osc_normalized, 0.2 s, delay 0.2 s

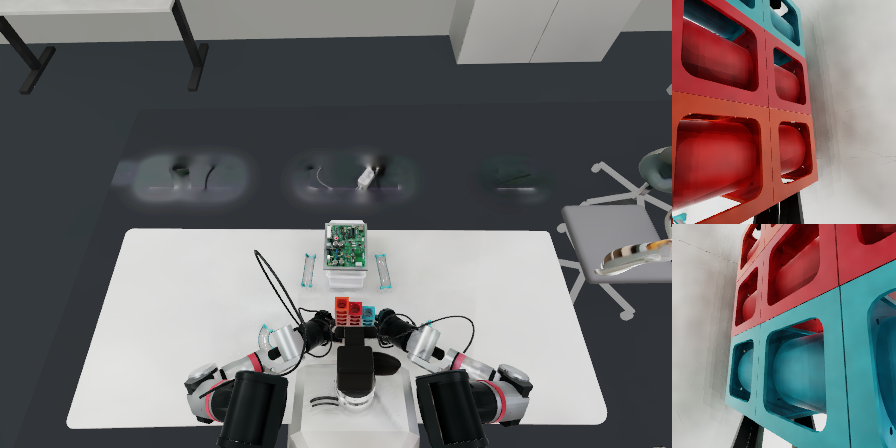R 319 -104 51, 53 52 -67, 79 -3 61, 16. L 315 59 48, 51 -54 -67, -76 8 -65, 0. Camera -89 17 1425, 51 2 -86, 0 -100 -2

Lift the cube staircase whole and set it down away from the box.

[-0.007, 0.000, -0.041, -0.009, 0.005, -0.005, 0.63, -0.007, -0.004, -0.042, -0.006, -0.001, 0.008, 1.00]
